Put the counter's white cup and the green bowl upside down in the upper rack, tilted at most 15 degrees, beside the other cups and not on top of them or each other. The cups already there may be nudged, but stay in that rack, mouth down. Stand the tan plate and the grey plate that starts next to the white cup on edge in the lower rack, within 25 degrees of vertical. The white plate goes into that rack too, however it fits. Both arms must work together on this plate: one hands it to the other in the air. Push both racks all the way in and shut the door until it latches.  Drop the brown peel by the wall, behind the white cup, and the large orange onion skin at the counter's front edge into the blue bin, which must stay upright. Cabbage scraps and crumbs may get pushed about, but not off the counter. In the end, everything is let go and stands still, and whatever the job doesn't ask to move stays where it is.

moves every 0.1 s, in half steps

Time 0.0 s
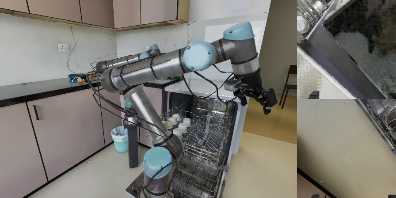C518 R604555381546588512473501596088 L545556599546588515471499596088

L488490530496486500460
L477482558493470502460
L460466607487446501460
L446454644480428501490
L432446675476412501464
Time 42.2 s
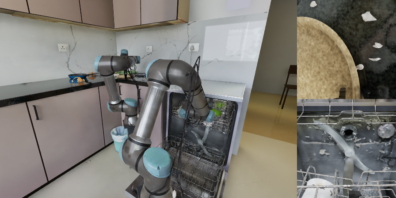C518 R601632530536578551418500557000 L429567669493590542516543411022

R518502526
R512502520
R508502512
R505502509
R503502503
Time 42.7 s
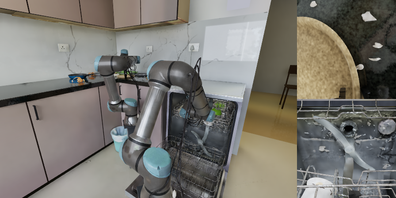C518 R603632533537577552418500557000 L429567669493590542516543411022

hold
hold
hold
hold
R483490476 L498502499498500499478
R467478453 L498502499498500499478
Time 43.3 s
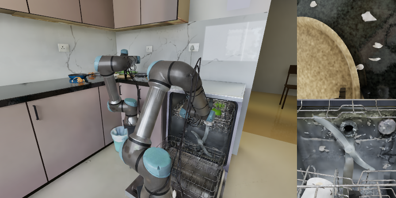C518 R603632532537577552418500557000 L429567669493590542516543411022

R453458422502500507500 L498500499498500499478
R446440397501500513500
R450430390503502520500 L500496500500500500489
R458426389500502528500 L500496500500500500489
R475412383501504535500 L500480500500500500489
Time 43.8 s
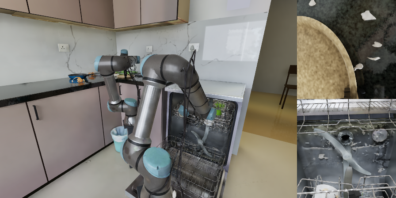C518 R596623518531580552419494558000 L429567669493591541516542411011

R489400375502504544500 L500464500
R504380362504506551500 L500444500
R517364352504508555500 L500430500
R526350345507508559500 L500404500
R534338342509510559500 L500384500
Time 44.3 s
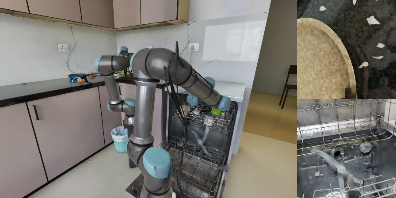C518 R598606498511585552425472560000 L429558669493591541516542411009

R538334341512510558500 L500374500
R541332340512512556500 L500372500
R543330341514512557500 L500388500
R546330340515512555500 L500402500
R545330341518514554500 L500432500
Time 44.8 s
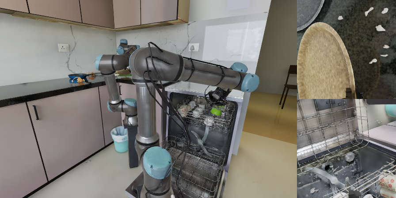C518 R605582474488581557441448562000 L429541669493591541516542411007

R545330341518514554500 L500456500
R543336347519514550500 L500476500
R542344355518514548500 L500488500
R538362371517514543500 L500494500
R534378385515512538500
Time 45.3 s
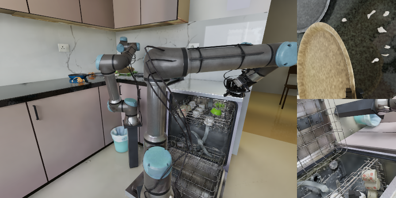C518 R611558452473571565461430560000 L429537669493591541516542411007

R527402408512510530500
R521420424510508523500
R514446448507506516500
R509466467505504510500
R505482483504502506500
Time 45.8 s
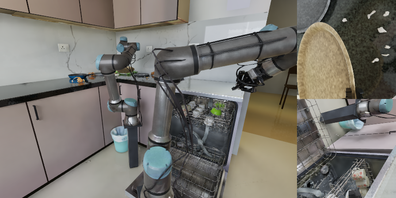C518 R614547441467564569472424558000 L429537669493591541516542411007

R504490491
R501496496
hold
hold
hold
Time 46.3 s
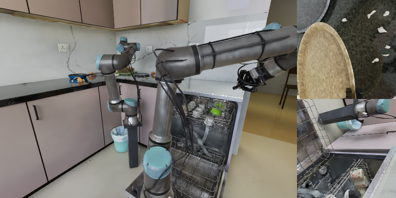C518 R614546440467563570473423557000 L429537669493591541516542411007

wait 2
L513470484497494501493
L522442470495490502493
L552414432488482504493
L578394399483478504493
L604400365477474504493
L622410337475472503493
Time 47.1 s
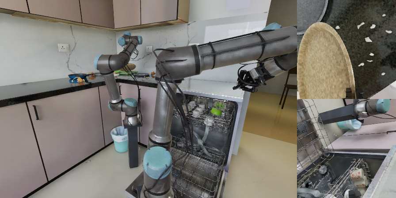C518 R615547440467563570473423557000 L438525658489593534523536410007

L633432320473472502493
L637448309474472501493
L639466303475472499493
L640478301477474498493
L639490299477474498493
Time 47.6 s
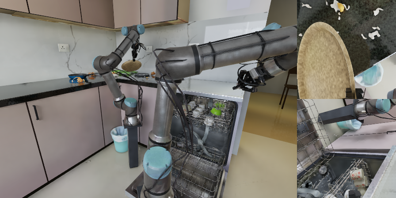C518 R615547440467563570473423557000 L461518630486597519537523410007

L640498297477474498493
L636506295479474498493
L634512295481472499493
L630520293483472500493
L628526292487472501493
